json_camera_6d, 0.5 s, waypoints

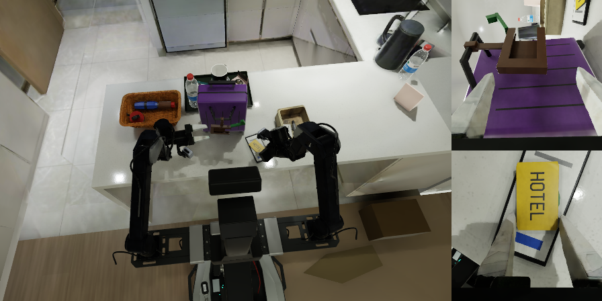R 169 -1 1173, -37 -3 93, 76 -59 28, 45. L -90 -80 1093, 98 -17 9, -1 45 89, 85. Camera 1065, -2 -46 -89
{"right": {"position": [0.169, -0.001, 1.173], "rotation": [-0.537, -0.810, -0.235, 0.760, -0.585, 0.283], "gripper": 0.045}, "left": {"position": [-0.090, -0.080, 1.093], "rotation": [0.195, 0.874, -0.445, -0.006, 0.455, 0.891], "gripper": 0.085}}

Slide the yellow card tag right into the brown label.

{"right": {"position": [0.159, -0.021, 1.121], "rotation": [-0.715, -0.598, -0.362, 0.619, -0.782, 0.071], "gripper": 0.000}, "left": {"position": [-0.046, -0.094, 1.085], "rotation": [0.187, 0.874, -0.449, -0.093, 0.471, 0.878], "gripper": 0.086}}
